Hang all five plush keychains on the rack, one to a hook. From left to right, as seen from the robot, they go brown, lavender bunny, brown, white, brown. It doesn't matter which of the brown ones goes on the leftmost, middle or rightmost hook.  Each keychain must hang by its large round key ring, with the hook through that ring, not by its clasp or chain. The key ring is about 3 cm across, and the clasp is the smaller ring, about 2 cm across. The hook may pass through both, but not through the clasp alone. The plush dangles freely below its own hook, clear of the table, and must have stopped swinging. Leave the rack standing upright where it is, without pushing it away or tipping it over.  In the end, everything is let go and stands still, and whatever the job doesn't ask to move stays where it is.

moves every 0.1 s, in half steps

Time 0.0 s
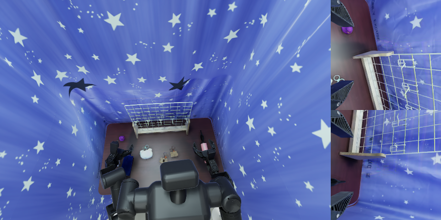C560 R560782347481530594598499520108e582753200 L420780341518559579598500478108e431769221

Le475488487
Le450474476
L491502495e441466471
L491502495e443462471
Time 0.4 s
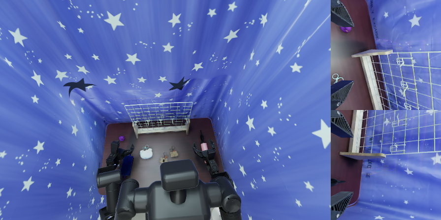C560 R560782347481530594598499520108e582753200 L422779341519558579598499478108e424765217

L490504497e443458473
L490504497e443456475
L482502496e437446474
L480500498499498506500e435440474
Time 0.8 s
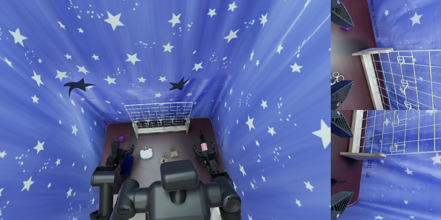C560 R560782347481530594598499520108e582753200 L422780341520558579597498477108e415757213

L480500500500496504500e432434478
L490500499e432428480
L492500499e432424482
Le437426489
